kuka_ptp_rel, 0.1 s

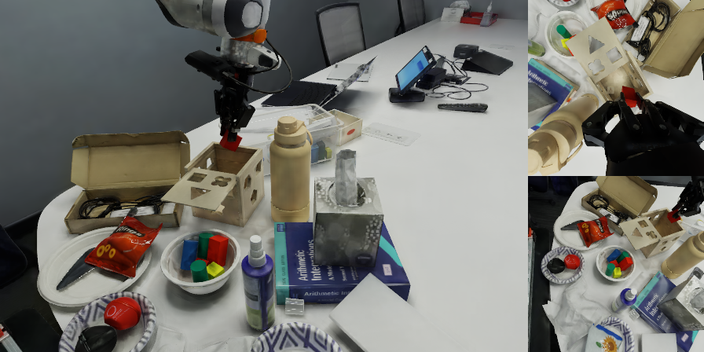R joints 14 31 2 -90 9 112 26, 611 217 194, -21 12 -97, 26 96 6, 30. Camera 69 -349 558, 65 55 -53, 63 -78 -4

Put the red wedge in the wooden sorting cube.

PTP_REL {A1 1.57, A2 -0.83, A3 -0.93, A4 -3.50, A5 -2.32, A6 5.70, A7 3.05}
GRIP(0.2)
